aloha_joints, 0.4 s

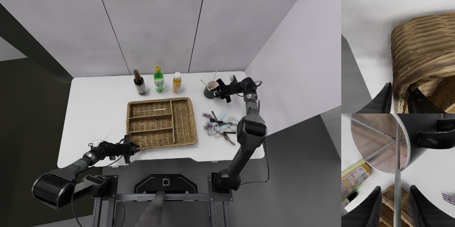R joints -14 128 -102 38 67 19, 485 -312 120, 26 54 -80, -68 -49 -55, 29. L joints -21 81 -19 -68 28 -52, 175 140 68, 15 -52 -84, 99 7 13, 17. Camera 29 -39 1012, 35 -1 -94, -2 -100 1
[-0.375, 1.407, -0.340, -1.181, 0.491, -0.901, 0.17, -0.253, 2.232, -1.779, 0.658, 1.177, 0.329, 0.29]

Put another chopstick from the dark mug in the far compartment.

[-0.375, 1.407, -0.340, -1.181, 0.491, -0.901, 0.08, -0.245, 2.225, -1.754, 0.653, 1.152, 0.332, 0.30]
